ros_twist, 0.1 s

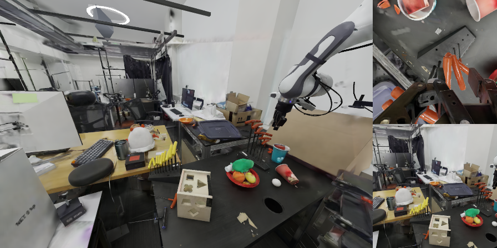R 480 -323 300, 13 -15 -98, -46 87 -19, 34. Camera 325 529 564, 71 -61 -35, -65 -76 1

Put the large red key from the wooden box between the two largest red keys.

twist: {linear: {x: 0.000, y: 0.000, z: 0.000}, angular: {x: 0.00, y: 0.00, z: 0.00}}
gripper: {position: 0.033}
